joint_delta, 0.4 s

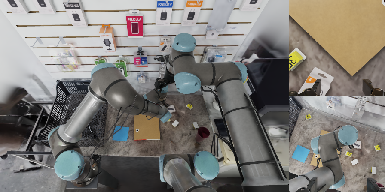R joints 92 -115 112 -94 -88 -196, 340 -151 526, 12 4 -99, 31 -95 0, 88. L joints 35 -40 97 -153 -85 -12, 508 -156 68, 14 -4 -99, 67 74 7, 77. Camera -128 -32 1162, 55 0 -83, 0 -100 0

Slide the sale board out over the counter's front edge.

L527501528466510376499
